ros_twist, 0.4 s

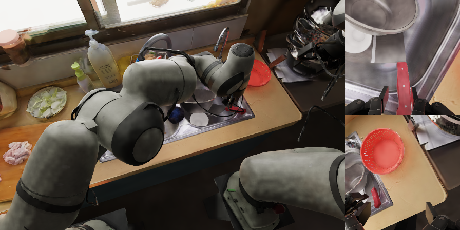R 325 -627 432, 21 9 -97, -47 -86 -18, 88. L 366 -411 219, 0 -21 -98, 41 -89 20, 41. Camera 2 3 978, 45 -14 -88, -29 -96 0

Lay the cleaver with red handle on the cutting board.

right_twist: {linear: {x: 0.000, y: 0.000, z: 0.000}, angular: {x: 0.00, y: 0.00, z: 0.00}}
right_gripper: {position: 0.088}
left_twist: {linear: {x: 0.032, y: -0.009, z: -0.090}, angular: {x: 0.00, y: 0.00, z: 0.00}}
left_gripper: {position: 0.041}
